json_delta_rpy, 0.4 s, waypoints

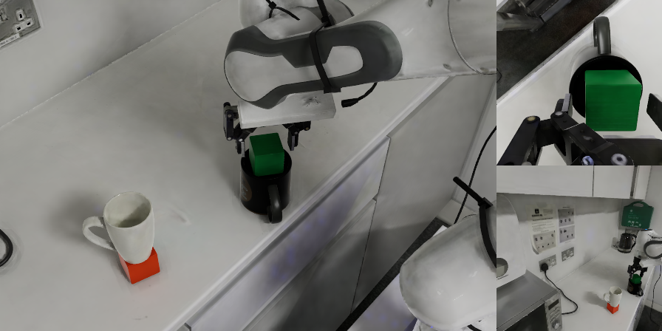R 389 -21 120, 1 0 -100, 59 80 0, 78. Camera -89 538 839, 47 -51 -72, -73 -68 0

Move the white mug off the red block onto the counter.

{"arm": {"position": {"x": 3.1, "y": 29.8, "z": 62.4}, "rotation": {"roll": 0.0, "pitch": 0.6, "yaw": -6.9}, "grip": 1.00}}
